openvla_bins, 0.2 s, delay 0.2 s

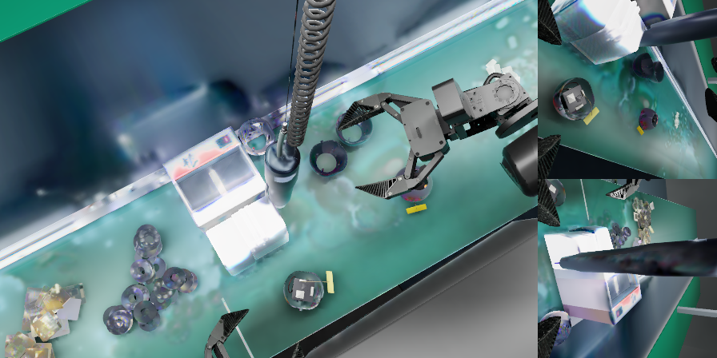R 107 -26 781, -87 32 38, -25 -94 23, 95. L 15 231 823, 46 -59 66, 85 51 -13, 95. Camera 948, 0 -23 -97

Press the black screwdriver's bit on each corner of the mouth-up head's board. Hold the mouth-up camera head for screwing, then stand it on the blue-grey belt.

127 130 128 128 127 125 255 131 129 129 128 128 129 255
